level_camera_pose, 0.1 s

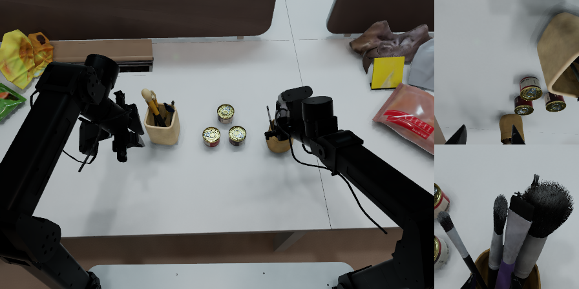R 179 730 441, -27 68 68, 95 9 28, 23. L -179 646 345, 34 94 5, -16 1 99, 31. Camera 849, 0 89 45, 100 0 0
R545683360473568568595509528023 L455662336534594505484501599031

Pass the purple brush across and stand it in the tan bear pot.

R547677353473568568595509528025 L455662336534594505484501599032
